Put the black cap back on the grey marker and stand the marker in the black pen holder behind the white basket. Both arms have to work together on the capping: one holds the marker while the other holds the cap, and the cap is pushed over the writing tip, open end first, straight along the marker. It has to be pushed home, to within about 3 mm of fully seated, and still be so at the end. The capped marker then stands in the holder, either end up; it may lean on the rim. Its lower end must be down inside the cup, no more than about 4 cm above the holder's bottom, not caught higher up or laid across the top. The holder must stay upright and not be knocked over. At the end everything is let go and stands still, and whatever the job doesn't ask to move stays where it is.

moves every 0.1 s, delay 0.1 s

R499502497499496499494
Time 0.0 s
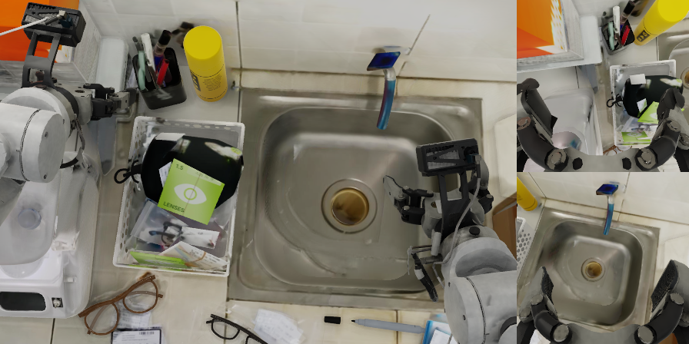C577 R561716302489558580599497515121e614719202 L441710330509581558599500484120e389685236

R498504495497491497494
R499508491495488495487e517481492
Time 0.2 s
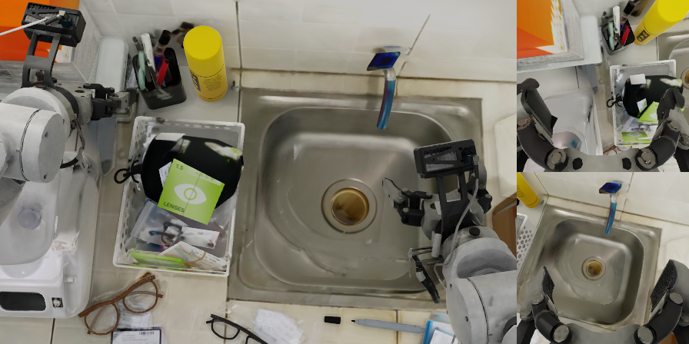C577 R560717301486560579598496520118e615718201 L441710330509581558599500484120e389685236

R500510488495486494490e521476489
R502514485495484493485
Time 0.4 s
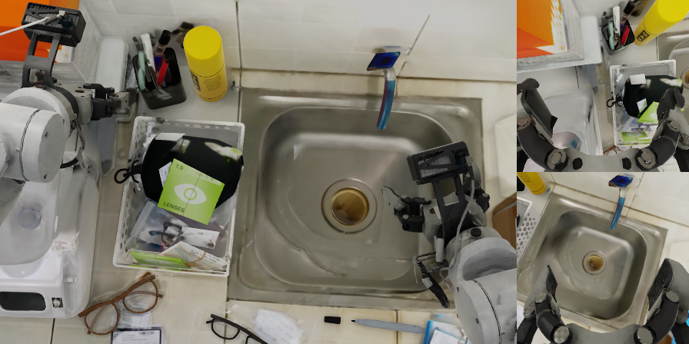C577 R559719298479564574594493533108e618714199 L441710330509581558599500484120e389685236

R502517482494484494489
R502520480494485494484
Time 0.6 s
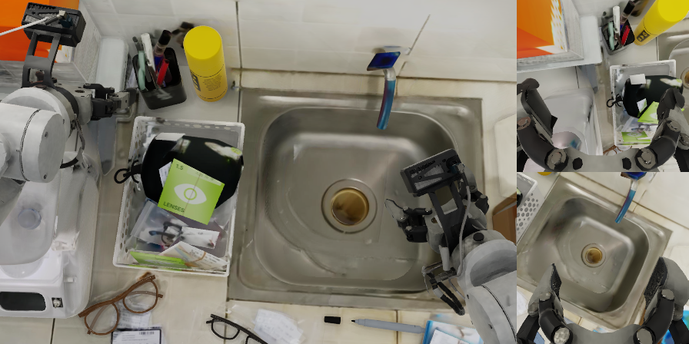C577 R559722294473568568589491545099e621710196 L441710330509581558599500484120e389685236

R501521479494485494489e515477484
R501523477493484495485e515475484
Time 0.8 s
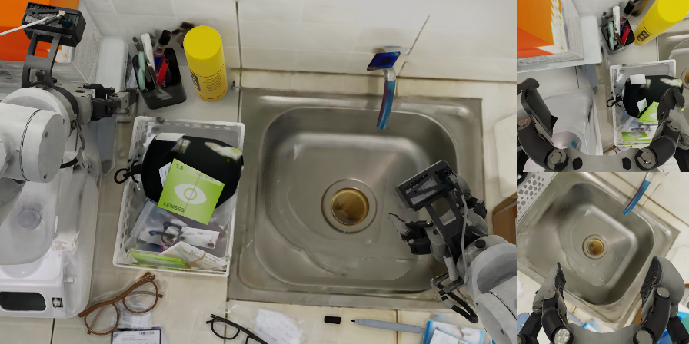C577 R558725291469570564584489553092e623708193 L441710330509581558599500484120e389685236

R503525476494484494490
R503526474494485494485
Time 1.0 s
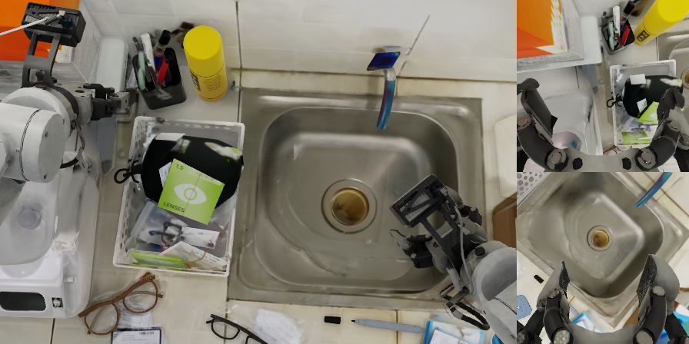C577 R558730285463575555574488566081e626703189 L441710330509581558599500484120e389685236

R502527472493484494489
R502517483496491497493
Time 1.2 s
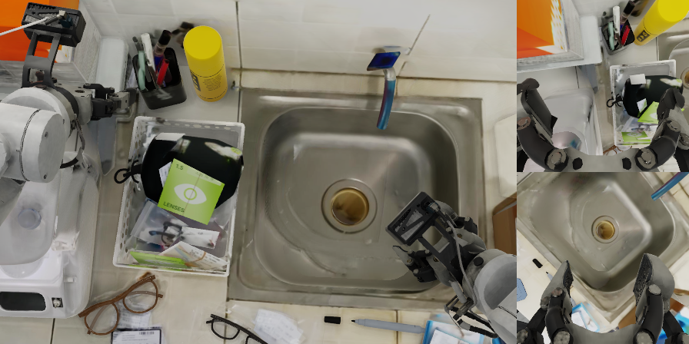C577 R558736279461579547565488575072e627701187 L441710330509581558599500484120e389685236

R502518484496492497489
R500523477496487496490
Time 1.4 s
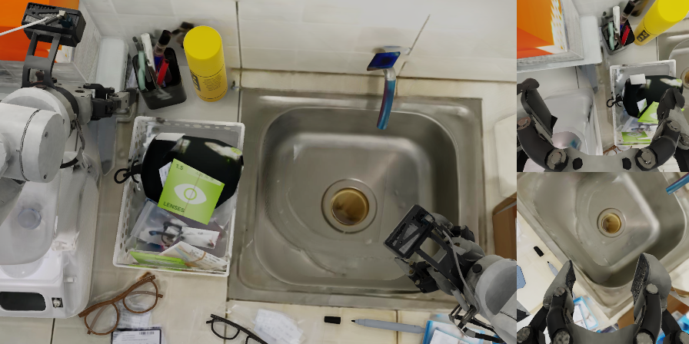C577 R559738277460580544562489577069e627700185 L441710330509581558599500484120e389685236

R501519481496490497494
R502519481496491497492
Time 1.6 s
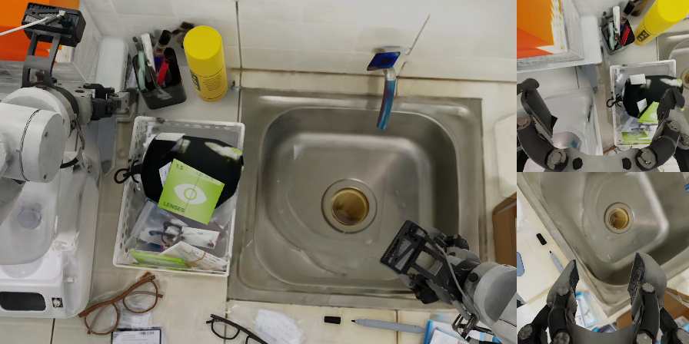C577 R559743272458583537553490584061e627700183 L441710330509581558599500484120e389685236

R501523477496488496493
R501521480496490497500
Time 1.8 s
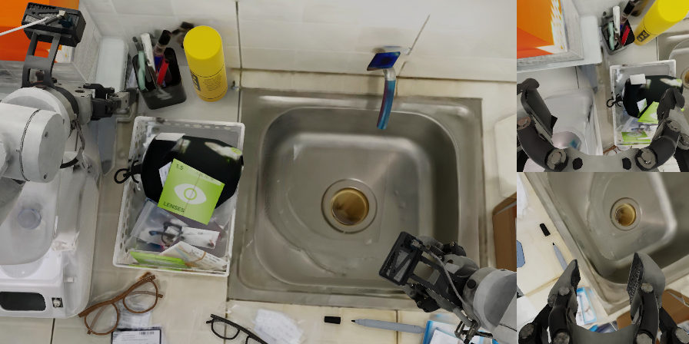C577 R559747267458585531545490589056e627699182 L441710330509581558599500484120e389685236

R501521479496491497500
R502524476495489496500
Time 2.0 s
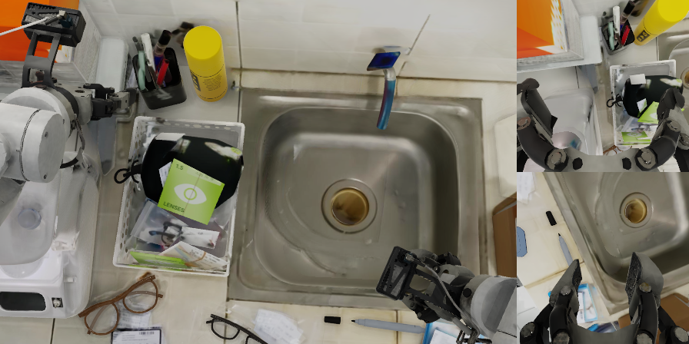C577 R559750265457586528541491591055e627699181 L441710330509581558599500484120e389685236

R500522477495490497500
R501521479496490497500
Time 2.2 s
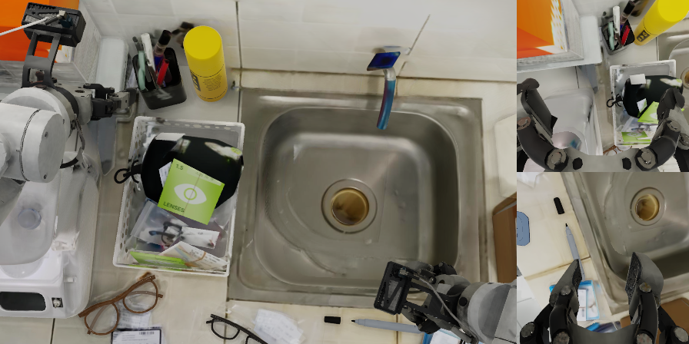C577 R559755260458588521533493594055e627699180 L441710330509581558599500484120e389685236

R501520479497490497500
R501518481497492497500
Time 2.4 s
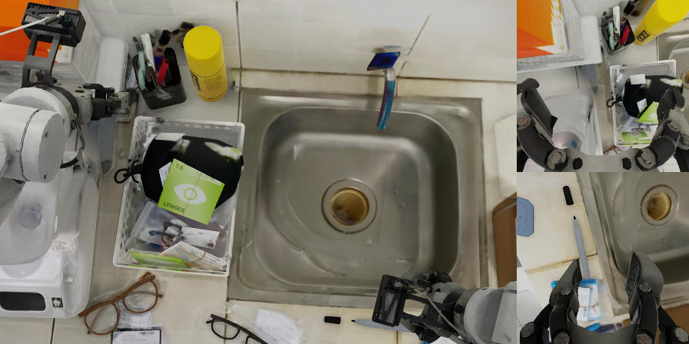C577 R559760255459590515524494597055e627699179 L441710330509581558599500484120e389685236

R500515484497494498500
R500509490498496499500e504489504
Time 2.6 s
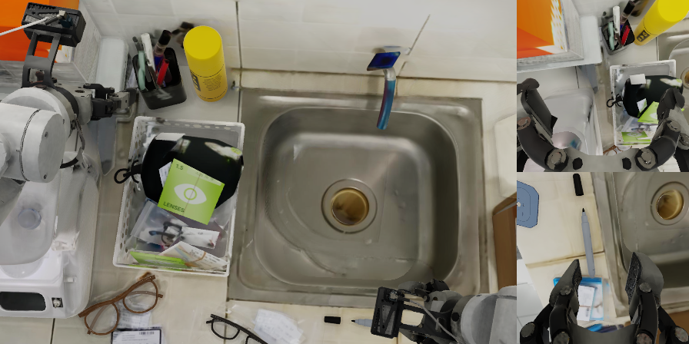C577 R559763252460591512519496598055e628698179 L441710330509581558599500484120e389685236

R500508492498497499500e505487505
R502509492498496498500
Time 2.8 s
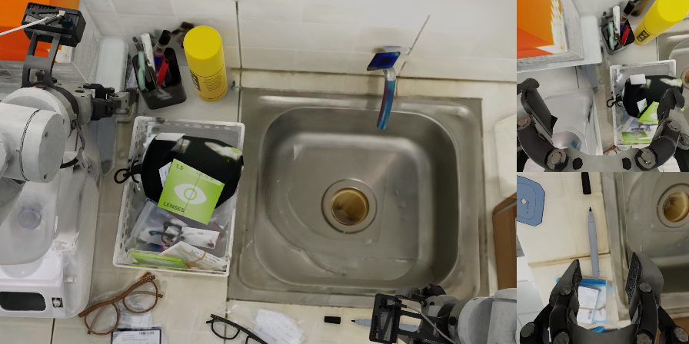C577 R559763251459591510518497598055e628697179 L441710330509581558599500484120e389685236

R501508492499497499500
R501505495499498499500
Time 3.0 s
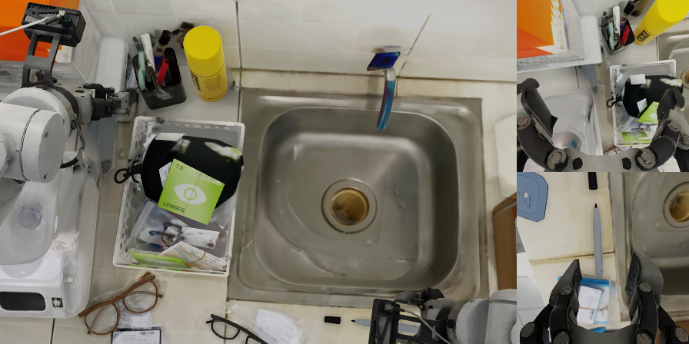C577 R559765249460591508515497599055e629695180 L441710330509581558599500484120e389685236

R500505494499498500500e504488506
R500505495499497500500e505485507
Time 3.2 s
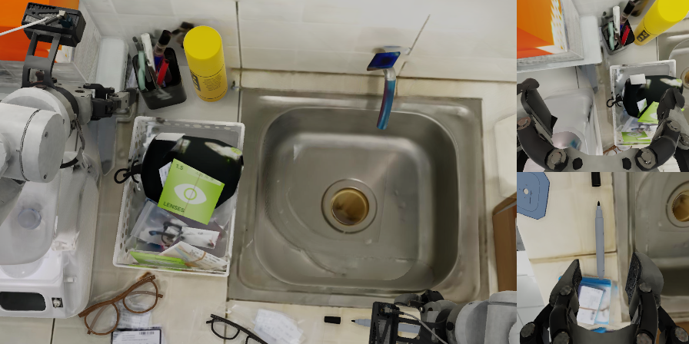C577 R559766248460591507513498599055e629694181 L441710330509581558599500484120e389685236

R502506494499497498500
R501505495
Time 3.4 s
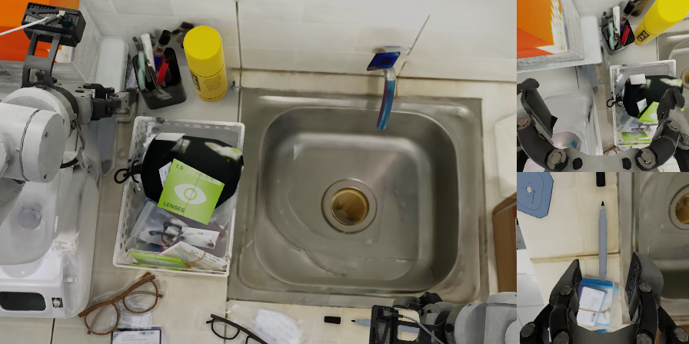C577 R559767247461592506512498599055e630692181 L441710330509581558599500484120e389685236

R500502497
Re502493504
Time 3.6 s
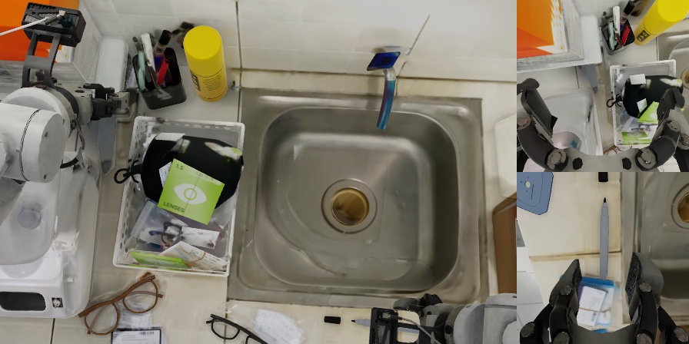C577 R560768246462592506511498599055e630692181 L441710330509581558599500484120e389685236

Re502493505
hold
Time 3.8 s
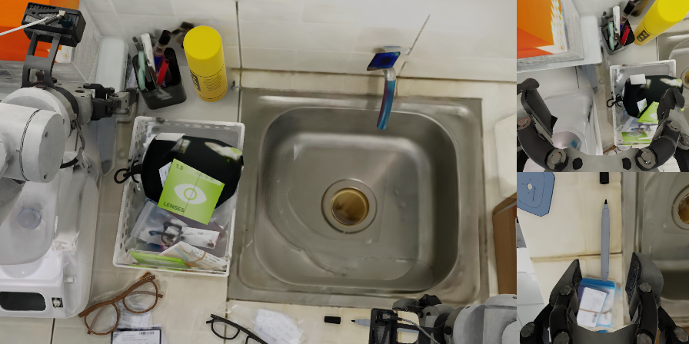C577 R560768246461592506511498599055e630691182 L441710330509581558599500484120e389685236

hold
hold
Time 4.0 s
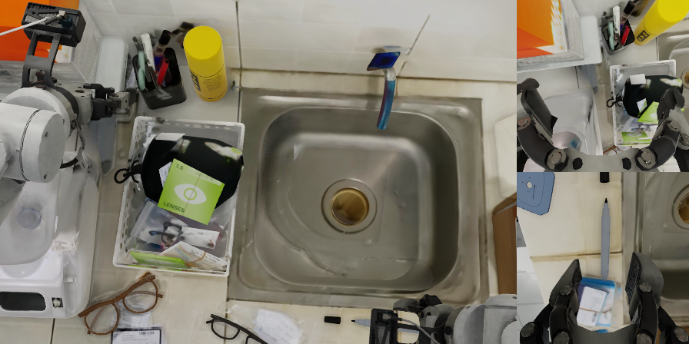C577 R560768246461592506511498599055e630690182 L441710330509581558599500484120e389685236

R497507502499501500475 L504506490501499495500
R495514504499502500475 L508511480502498491500
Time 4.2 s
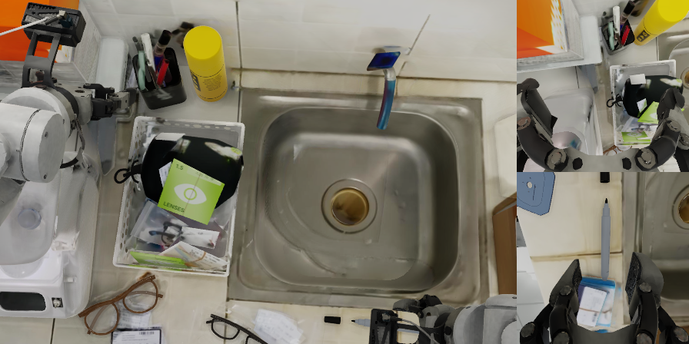C577 R559769246461592505511499599051e630691182 L442710329510580559599499485120e389686235

R497517505500502500485 L510517472501498489489
R496517504 L512519470501498488489e482509471
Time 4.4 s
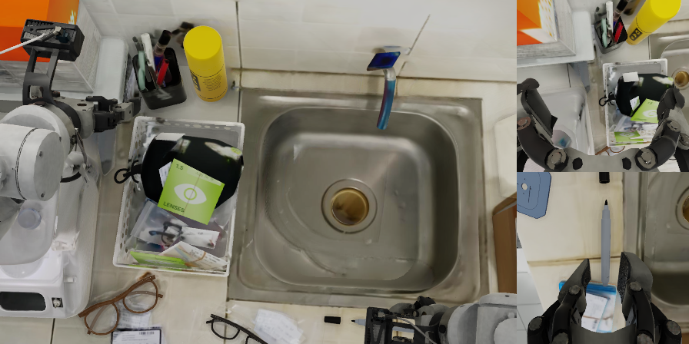C577 R559772247462592505512499599032e630693183 L444712325515578560599492486118e386688230

R497516502500502500500 L511518471500497489493e484508472
R498513502e497507501 L510518471499497490492
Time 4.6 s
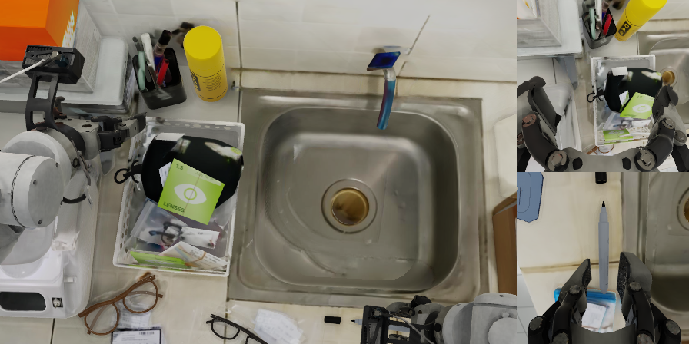C577 R558775247462592506513499599031e628697183 L446716319521576561598483488110e383691225

R500511501e499502503 L514519470499498488493
R502510501 L513520470498497488500
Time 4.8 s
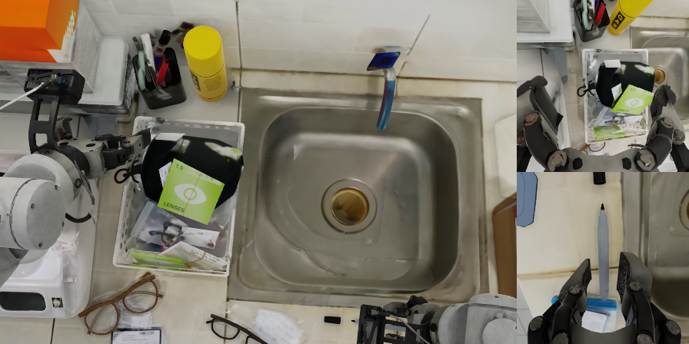C577 R557778247461592506514499599031e628699183 L449719314526574562596475490105e381693220

R501508501 L514520470497497489492
R499505500 L515519470496497489493
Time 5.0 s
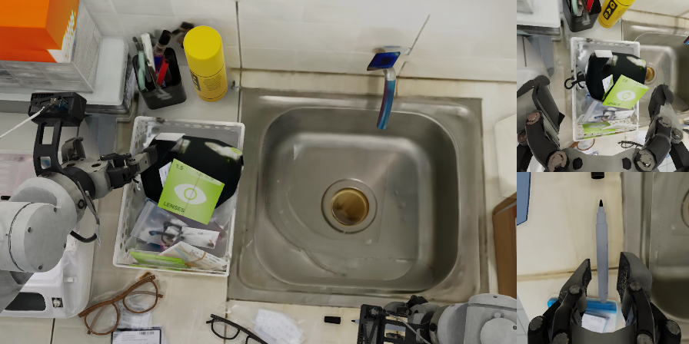C577 R558780247462592506514499599031e627700183 L453723307532572561593464493100e379697213

R500504501 L516519470496497489500
R500502501e502495504 L509512482497498494500
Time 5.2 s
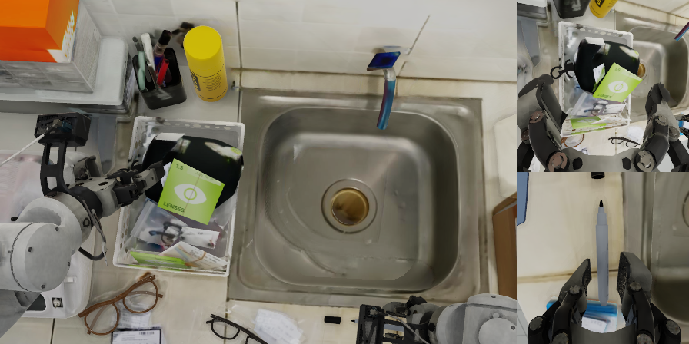C577 R558781247462592506514499599031e627700183 L456727301537571560590457496097e379700209

R500501501500500500469e503493505 L511513482496498494493
R502500500500500500469 L516514478495497491493
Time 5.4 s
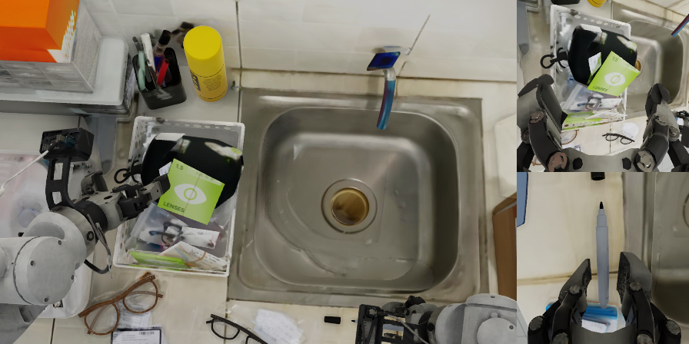C577 R557781247462592506514499599019e627699184 L458729298538571560589454498094e379702206

R501500500500500500482 L521519471493497490495
R501501500500500500488 L512511482496498494500
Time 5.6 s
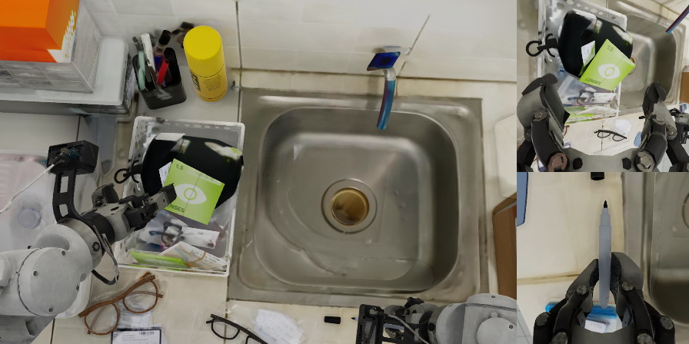C577 R557781247461592507514499599013e628699184 L461732294541571558586449501090e380704204

R501500501500500500488 L514511483495498494493
R501500500500500500488 L518513479493496492493
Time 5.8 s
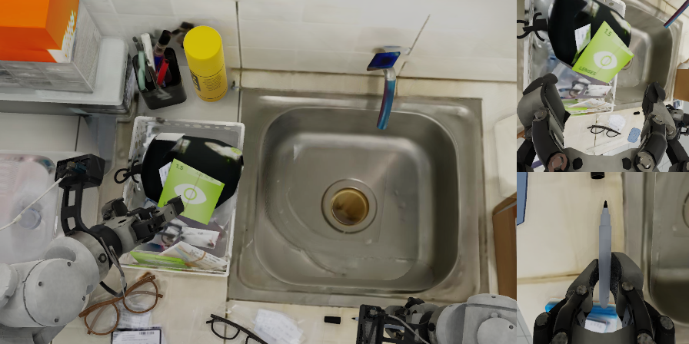C577 R557781247461592507514499599013e628698184 L463734290543571556584445504088e381707201

L523517473491496491500
R502493500 L523517475491495492493
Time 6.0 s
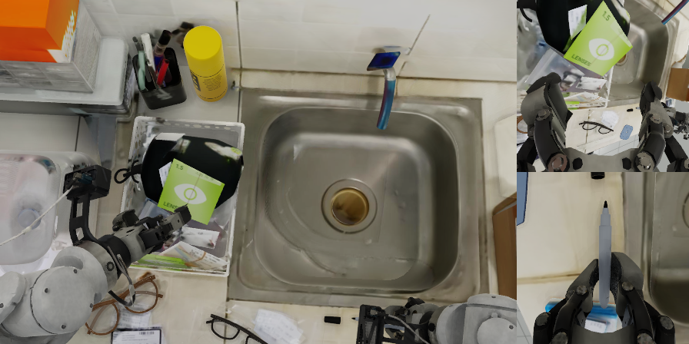C577 R558781247461592507514499599013e628698184 L467737286546571554580441510083e383711199

R503484501 L524517475490495493493
R503482501 L524515476490496493500
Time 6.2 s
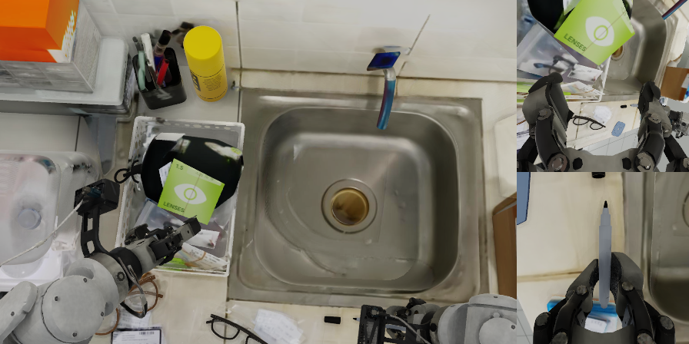C577 R558779247461592506514499599013e629696185 L472740281548571551576437517079e385713197

R499485503497501502490 L523516478489495495492
R496487504494501504490 L521518479488493497493e488471533
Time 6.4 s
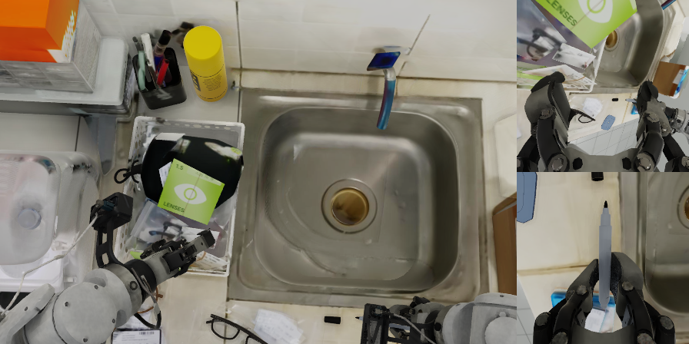C577 R558775247460592504515502599013e630694186 L478743276551572547570434526074e383709201

R496489507496501503490e499504508 L518516481490495498500e497486524
R490488515493502505490e492520514 L520513483491495499492
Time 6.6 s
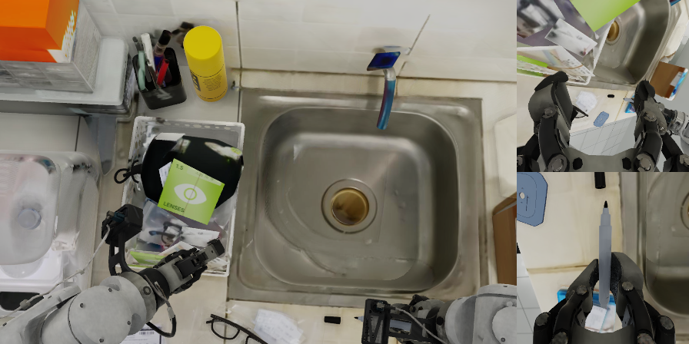C577 R557772248458591501515506599013e629695187 L482747271550575543568435535070e382706206

R483485522489503507490 L525513483488494497493
R482485525493503507490 L522510486491496497500
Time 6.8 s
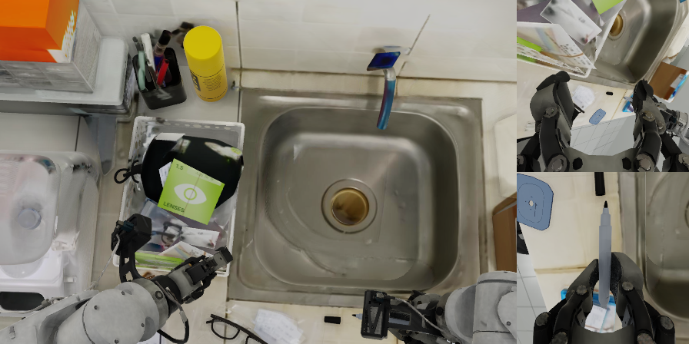C577 R555771249455589495516514598013e628699189 L485749269550577540565437542065e383707208

R481486526494502507490 L518509489492495498493
R479488526491502507490 L521511487490494498493e517512514
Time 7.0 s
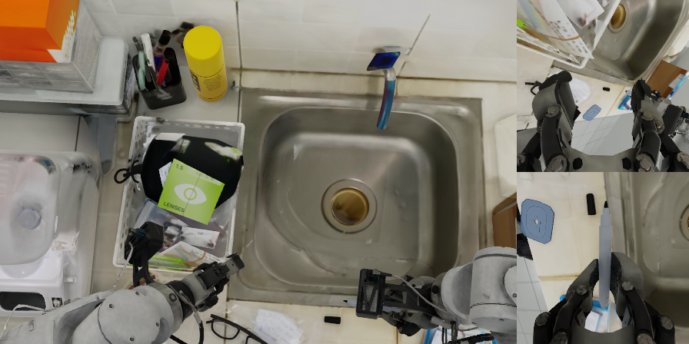C577 R551768254451587491517520596013e624705194 L489751266550579537562438548062e386709211

R478488528492502507490e486510537 L521510488490494499495e518512514
R478488528491503507490e487503538 L522509489490493499492
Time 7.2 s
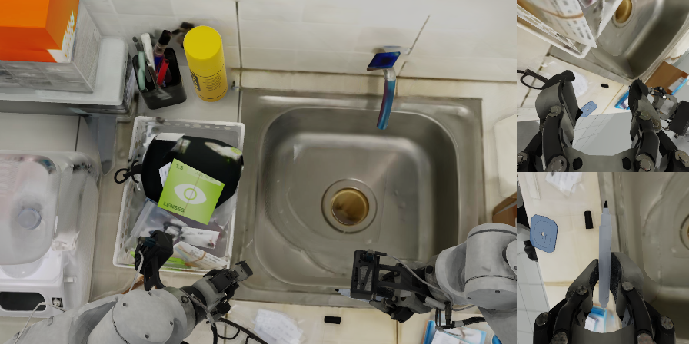C577 R547766258446583486517528595013e621709200 L493754263549581533559442556057e389712214

R479488529490503507490 L524510489489492498493
R481490524492502506490 L521509490490494498500e517506515
